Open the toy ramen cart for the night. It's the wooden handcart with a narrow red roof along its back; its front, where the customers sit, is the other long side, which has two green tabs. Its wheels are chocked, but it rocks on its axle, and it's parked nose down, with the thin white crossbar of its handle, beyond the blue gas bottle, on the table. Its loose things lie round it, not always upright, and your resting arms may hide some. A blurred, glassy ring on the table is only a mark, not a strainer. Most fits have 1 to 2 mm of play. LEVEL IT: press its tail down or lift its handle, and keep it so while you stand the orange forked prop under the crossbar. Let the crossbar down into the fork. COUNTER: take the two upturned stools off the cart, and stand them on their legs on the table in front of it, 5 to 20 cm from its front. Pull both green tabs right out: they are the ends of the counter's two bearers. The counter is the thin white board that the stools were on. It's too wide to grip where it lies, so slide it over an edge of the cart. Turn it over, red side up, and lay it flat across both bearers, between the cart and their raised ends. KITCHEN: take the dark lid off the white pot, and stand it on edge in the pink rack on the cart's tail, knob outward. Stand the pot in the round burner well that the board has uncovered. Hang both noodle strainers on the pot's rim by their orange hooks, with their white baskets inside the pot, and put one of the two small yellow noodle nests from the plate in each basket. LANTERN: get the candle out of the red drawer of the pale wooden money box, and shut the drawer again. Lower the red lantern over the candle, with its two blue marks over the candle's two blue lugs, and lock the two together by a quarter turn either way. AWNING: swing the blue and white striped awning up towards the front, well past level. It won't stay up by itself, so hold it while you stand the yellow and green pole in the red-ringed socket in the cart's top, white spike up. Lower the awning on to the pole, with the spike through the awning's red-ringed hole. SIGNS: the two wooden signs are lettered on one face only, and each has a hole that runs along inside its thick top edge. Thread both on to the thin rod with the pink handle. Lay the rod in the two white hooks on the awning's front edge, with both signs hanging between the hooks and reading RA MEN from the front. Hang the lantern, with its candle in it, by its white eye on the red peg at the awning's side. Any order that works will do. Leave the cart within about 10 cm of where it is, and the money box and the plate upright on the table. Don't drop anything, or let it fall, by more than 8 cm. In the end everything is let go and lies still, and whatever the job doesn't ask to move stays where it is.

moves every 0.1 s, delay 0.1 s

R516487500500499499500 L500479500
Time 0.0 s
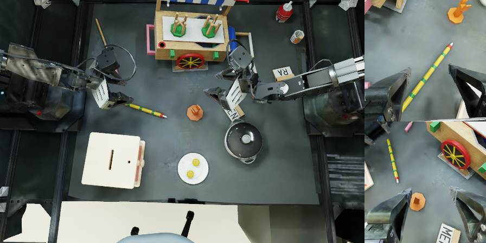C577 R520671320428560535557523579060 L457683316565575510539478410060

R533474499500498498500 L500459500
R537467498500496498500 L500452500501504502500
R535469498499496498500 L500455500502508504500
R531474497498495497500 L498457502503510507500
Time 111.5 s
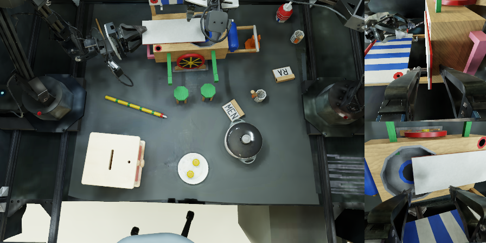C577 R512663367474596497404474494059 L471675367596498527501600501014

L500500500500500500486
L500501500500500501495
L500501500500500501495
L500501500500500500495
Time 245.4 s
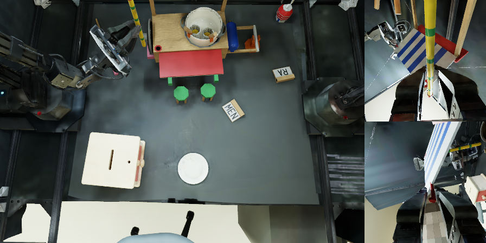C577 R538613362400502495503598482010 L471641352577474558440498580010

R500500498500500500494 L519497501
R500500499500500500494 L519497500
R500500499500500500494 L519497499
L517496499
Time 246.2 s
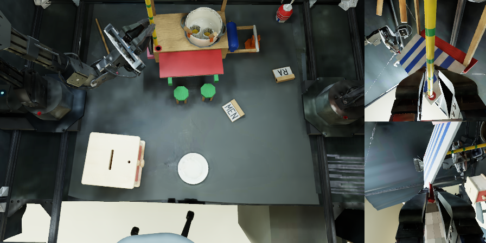C577 R538613362400502495503598482008 L479643353577475559439498579010

L503501497
L503502497
L503502497
L503499497
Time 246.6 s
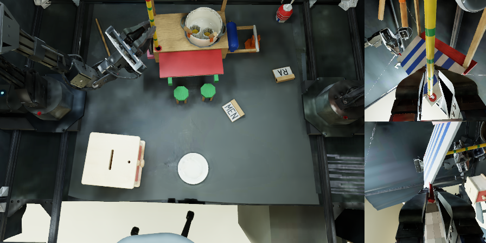C577 R538613362400502495503598482008 L479645353577475559439498579010

L503497497
L503496497
L502496497
L502496497
L503496497
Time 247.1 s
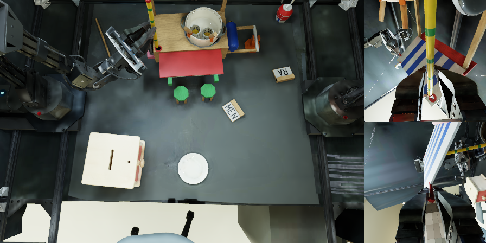C577 R538613362400502495503598482008 L479645353577475559439498579010

L503497498
L502497499
hold
hold
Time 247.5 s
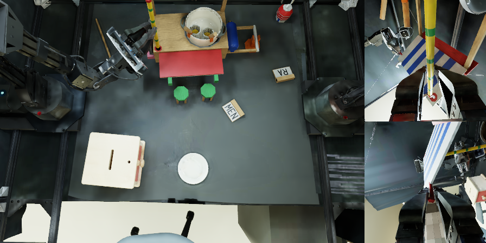C577 R538613362400502495503598482008 L480645353577474558440499580010

hold
L500498499
L501497498499499500490
L500499498
L500503499
L499503501
L500502501
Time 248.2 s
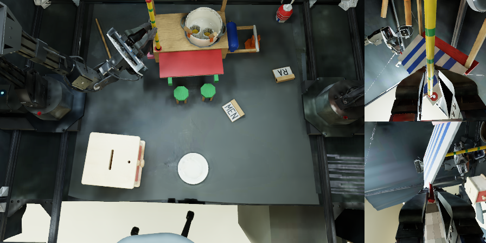C577 R538613362400502495503598482008 L480644352577474559439500579010

L500502500
L500502500
L500502501
L500502501
